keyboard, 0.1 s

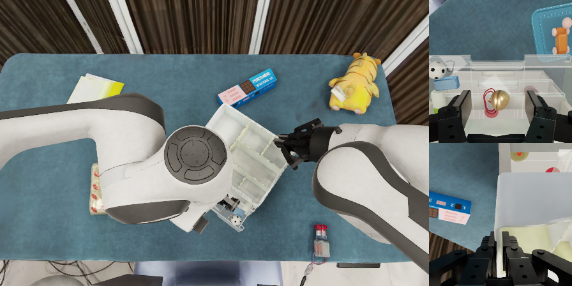R 154 603 229, -51 77 37, -60 -1 -80, 5. L -12 624 117, 4 100 6, -80 -1 60, 51. Camera 845, -1 94 35, 100 1 0

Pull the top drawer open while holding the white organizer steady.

R> x5
